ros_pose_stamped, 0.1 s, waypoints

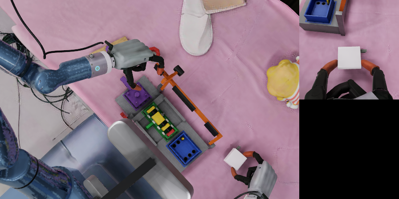R 433 -196 48, -8 57 -82, 99 11 -2, 49, tips 29 96 123, 23 137 140, 4 69 73, -14 77 68, -33 79 67. L 375 163 245, -6 -65 -76, 100 -4 -5, 60, tips -17 83 130, -3 136 152, 7 71 81, 25 77 72, 45 80 77. Camera 223 -9 1374, 10 11 -99, 74 -67 0
right_pose: {position: {x: 0.4330, y: -0.1959, z: 0.0478}, orientation: {x: -0.640, y: -0.708, z: -0.193, w: 0.228}}
right_gripper: {position: 0.0495}
right_thumb: {thumb_x: 0.0288, thumb_y: 0.0964, thumb_z: 0.1230}
right_index: {index_x: 0.0226, index_y: 0.1374, index_z: 0.1405}
right_middle: {middle_x: 0.0036, middle_y: 0.0691, middle_z: 0.0734}
right_ring: {ring_x: -0.0136, ring_y: 0.0773, ring_z: 0.0676}
right_little: {little_x: -0.0325, little_y: 0.0794, little_z: 0.0673}
left_pose: {position: {x: 0.3748, y: 0.1630, z: 0.2445}, orientation: {x: 0.671, y: 0.655, z: -0.265, w: 0.224}}
left_gripper: {position: 0.0597}
left_thumb: {thumb_x: -0.0165, thumb_y: 0.0834, thumb_z: 0.1298}
left_index: {index_x: -0.0034, index_y: 0.1355, index_z: 0.1517}
left_middle: {middle_x: 0.0070, middle_y: 0.0713, middle_z: 0.0806}
left_ring: {ring_x: 0.0247, ring_y: 0.0768, ring_z: 0.0716}
left_little: {little_x: 0.0450, little_y: 0.0796, little_z: 0.0770}

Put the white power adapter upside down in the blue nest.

right_pose: {position: {x: 0.4274, y: -0.1917, z: 0.0640}, orientation: {x: -0.637, y: -0.688, z: -0.233, w: 0.259}}
right_gripper: {position: 0.0000}
right_index: {index_x: 0.0226, index_y: 0.1372, index_z: 0.1405}
right_ring: {ring_x: -0.0136, ring_y: 0.0773, ring_z: 0.0675}
left_pose: {position: {x: 0.3567, y: 0.1406, z: 0.2422}, orientation: {x: 0.670, y: 0.652, z: -0.273, w: 0.228}}
left_gripper: {position: 0.0670}
left_thumb: {thumb_x: -0.0165, thumb_y: 0.0841, thumb_z: 0.1292}
left_index: {index_x: -0.0033, index_y: 0.1347, index_z: 0.1516}
left_little: {little_x: 0.0451, little_y: 0.0796, little_z: 0.0772}
